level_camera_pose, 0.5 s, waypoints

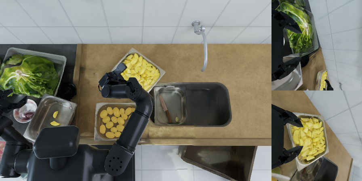R -65 1230 445, 47 80 38, 62 1 -78, 86. L -742 1129 297, 32 57 76, 91 4 -41, 103. Camera 1548, 0 96 26, 100 0 0
R484807361547580538562501422086 L315782324532557576591504459103

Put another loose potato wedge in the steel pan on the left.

R484818361547580538562500422086
